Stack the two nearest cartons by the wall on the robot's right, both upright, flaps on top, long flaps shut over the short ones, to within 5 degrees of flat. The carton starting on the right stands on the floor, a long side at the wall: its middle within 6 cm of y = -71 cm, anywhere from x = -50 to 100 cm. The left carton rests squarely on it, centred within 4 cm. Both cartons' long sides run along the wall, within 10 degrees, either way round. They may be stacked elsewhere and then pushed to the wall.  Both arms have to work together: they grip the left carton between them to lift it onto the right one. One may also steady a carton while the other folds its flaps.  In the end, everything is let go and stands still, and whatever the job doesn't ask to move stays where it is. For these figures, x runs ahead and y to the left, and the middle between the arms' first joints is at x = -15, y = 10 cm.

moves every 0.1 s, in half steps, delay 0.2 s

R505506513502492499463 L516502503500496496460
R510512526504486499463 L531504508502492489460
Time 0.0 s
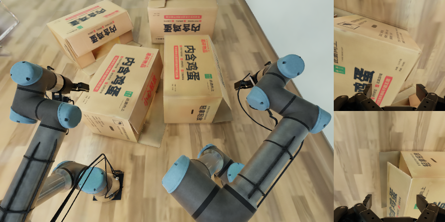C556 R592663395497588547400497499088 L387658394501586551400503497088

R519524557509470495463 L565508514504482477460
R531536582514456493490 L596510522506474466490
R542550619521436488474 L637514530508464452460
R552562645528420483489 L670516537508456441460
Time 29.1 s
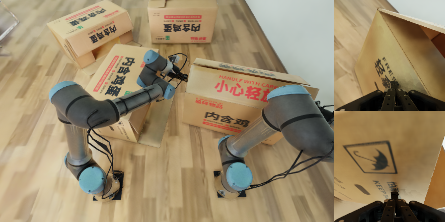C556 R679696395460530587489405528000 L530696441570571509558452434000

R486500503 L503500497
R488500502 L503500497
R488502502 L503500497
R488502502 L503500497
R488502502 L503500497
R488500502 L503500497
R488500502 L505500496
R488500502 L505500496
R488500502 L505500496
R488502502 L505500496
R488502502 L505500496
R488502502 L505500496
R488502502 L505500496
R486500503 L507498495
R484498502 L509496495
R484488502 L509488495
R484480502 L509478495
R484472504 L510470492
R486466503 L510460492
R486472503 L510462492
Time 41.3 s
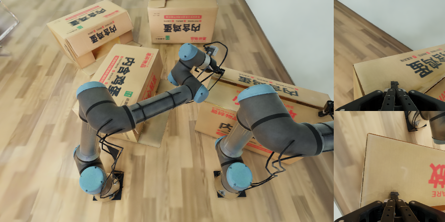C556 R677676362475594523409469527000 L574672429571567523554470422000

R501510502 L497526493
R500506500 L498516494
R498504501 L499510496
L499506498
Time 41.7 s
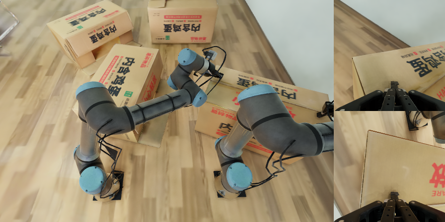C556 R678677362475594523409469527000 L574676428571567523554470422000

L497502499
hold
hold
hold
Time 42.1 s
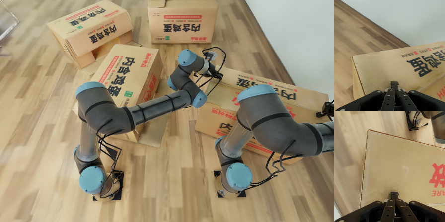C556 R677678362475594523409469527000 L573677428571567523554470422000

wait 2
R497484503 L500484500
R494468507502498499500 L499468498499498503500
R472450528504488500500 L478444491495480508500
R450436549508478499500 L455422483488464513500
R412436580513464500500 L408434464481436522500
R383440604517452500500 L365450448474414529500
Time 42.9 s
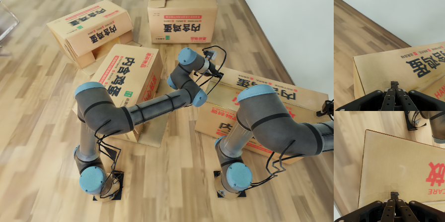C556 R675674364474594523408468525000 L572673427568569525558470424000

R356452622520444501500 L330484433470400535500
R337464634522438500500 L304512422469394537500
R325476636523434500500 L296540412471396537500
R316484637523432500500 L294558406471402537500
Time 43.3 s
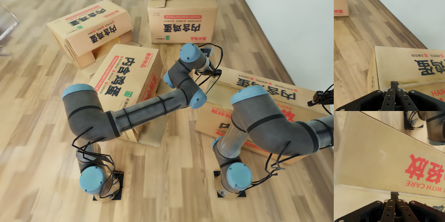C556 R661667377469592524406467504000 L556668420547580537584472454000

R311492635524432502500 L296574401474406538500
R309496634524432502500 L301586397475410537500
R307498634524434502500 L303594396479414540500
R307500634524434502500 L306598393483414540500
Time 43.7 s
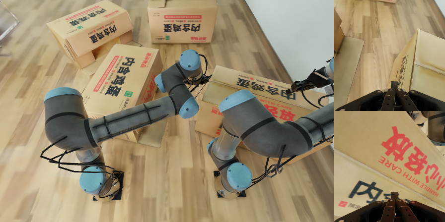C556 R639666394462590523409468474000 L531675409518590539598483495000

R307500634524436502500 L307602395486414542500
R307500634524436502500 L308604397489412545500
R309502634522438502500 L308606399490408547500
R309502635522440502500 L309608401490402548500
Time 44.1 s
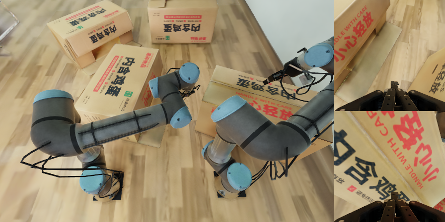C556 R616665410456587521420472447000 L508688396488594533595501531000

R309500635522442500500 L311608400490396548500
R307502634522442500500 L315606399489390551500
R306504632522444500500 L331602407490398548500
R303506629522444500500 L347596416491406544500
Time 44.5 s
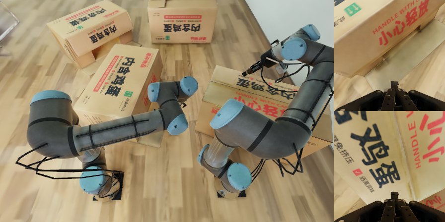C556 R593666427450585517436477427000 L485701384460590518572520566000

R302510627523444500500 L380582436494430534500
R301512626523444500500 L408570453496450525500
R301516624525444499500 L440548471499470513500
R300520622525444499500 L464532484499484509500
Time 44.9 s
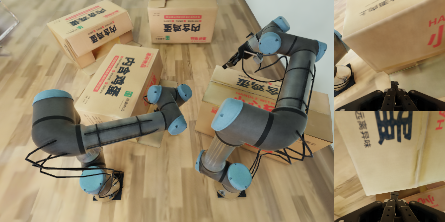C556 R570667442447584513455485412000 L468712375442581497540532586000

R299526620527444498500 L481518490500492504500
R299530618529444498500 L492510496
R298534616529444498500 L497506499
R298536616531442497500
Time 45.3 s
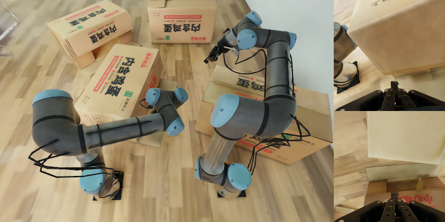C556 R546669457445583509477495403000 L463715373439579493533533588000

R298540616532444499500
R298542616533444498500
R301546613534446500500
R302546610534448500500
